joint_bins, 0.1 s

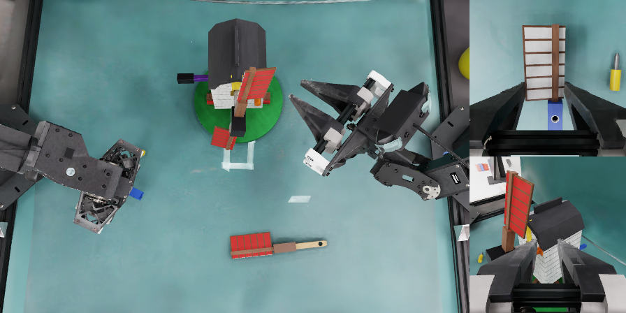R joints 18 -8 52 -109 61 136, 50 -94 233, 62 78 -9, 78 -62 -1, 21. L joints -15 3 38 1 64 -171, -63 227 47, 10 27 -96, 91 -42 -3, 40. Camera -165 -11 786, 22 2 -98, 1 -100 -2

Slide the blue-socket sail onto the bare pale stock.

128 128 128 128 128 128 80 128 128 128 128 128 128 0
